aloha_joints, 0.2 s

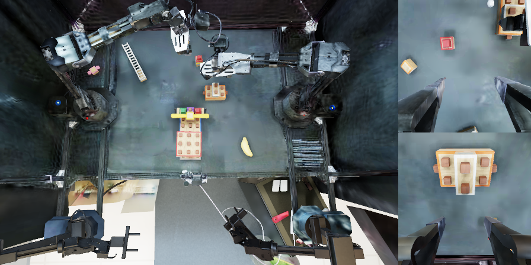R joints -11 7 13 -15 67 85, 122 -93 116, 25 0 -97, 0 100 0, 54. L joints 26 12 -14 -7 74 21, 186 25 234, 3 -33 -94, -100 -7 0, 54. Camera -310 -5 1035, 19 -1 -98, -1 -100 1
[0.453, 0.208, -0.253, -0.127, 1.295, 0.368, 0.84, -0.198, 0.129, 0.219, -0.261, 1.167, 1.481, 0.84]

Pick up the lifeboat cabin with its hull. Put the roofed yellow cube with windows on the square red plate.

[0.483, 0.272, -0.260, -0.110, 1.255, 0.379, 0.82, -0.203, 0.117, 0.218, -0.266, 1.164, 1.481, 0.84]
